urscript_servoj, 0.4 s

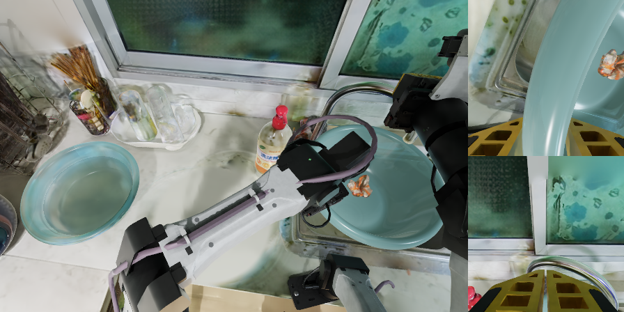R joints -20 47 83 -47 0 0, 222 -311 457, 92 -34 -18, -34 -94 0, 0. L joints -70 113 110 -62 -1 -80, 167 -215 187, 16 -39 -91, 15 -90 41, 25. Camera -12 18 713, 53 -11 -84, -21 -98 0
servoj([-0.3563, 0.8149, 1.4504, -0.8229, 0.0028, -0.0042]) # right
rq_move(255) # right
servoj([-1.2210, 1.9804, 1.9280, -1.0842, -0.0124, -1.3986]) # left
rq_move(186) # left

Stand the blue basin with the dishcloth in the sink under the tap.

servoj([-1.2057, 2.1186, 1.9343, -0.9609, 0.0068, -1.3400]) # left
rq_move(255) # left
